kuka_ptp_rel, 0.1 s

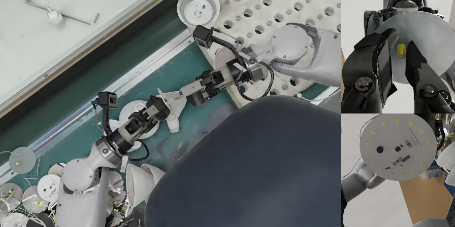R joints -98 -29 78 -119 40 -2 42, 304 -106 257, 26 94 -21, -2 -21 -98, 93. L joints 67 -65 -42 -82 -40 -23 -53, 326 -54 236, 5 -98 20, 2 20 98, 6. Camera 190 25 1049, 13 -10 -99, -62 -78 0

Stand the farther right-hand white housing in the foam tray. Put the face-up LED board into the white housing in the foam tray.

R: PTP_REL {A1 1.53, A2 -1.20, A3 -1.39, A4 0.19, A5 -0.80, A6 0.80, A7 -0.14}
R: GRIP(94.3)
L: GRIP(0.0)
